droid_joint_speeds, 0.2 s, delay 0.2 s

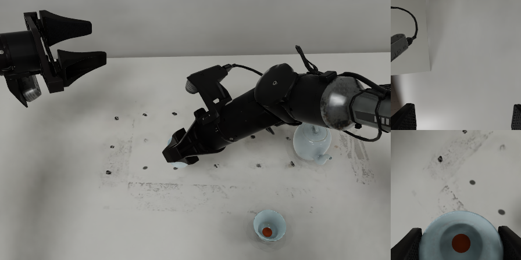R joints 32 112 -72 54 33 -49, 334 32 131, 13 64 -76, 68 -61 -40, 55. L joints 10 105 -70 -88 69 -58, 435 168 276, 43 -87 -23, 90 44 3, 71. Camera 9 5 636, 58 1 -81, -1 -100 -2

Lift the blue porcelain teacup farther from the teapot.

[-0.23, 0.33, -0.58, 0.68, 0.44, 0.58, 0.60, 0.00, 0.00, 0.00, 0.00, 0.00, 0.00, 0.29]
